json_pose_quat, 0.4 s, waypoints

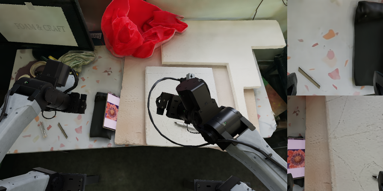R 274 -96 196, 48 35 -80, -1 -91 -41, 97. L 275 260 127, 18 0 -98, -3 -100 -1, 89. Camera 56 -14 805, 37 2 -93, 5 -100 0
{"right": {"position": [0.274, -0.096, 0.196], "rotation": [0.201, -0.947, 0.057, -0.242], "gripper": 0.097}, "left": {"position": [0.275, 0.260, 0.127], "rotation": [0.002, -0.996, 0.014, -0.093], "gripper": 0.089}}

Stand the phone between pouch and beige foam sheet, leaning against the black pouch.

{"done": true}
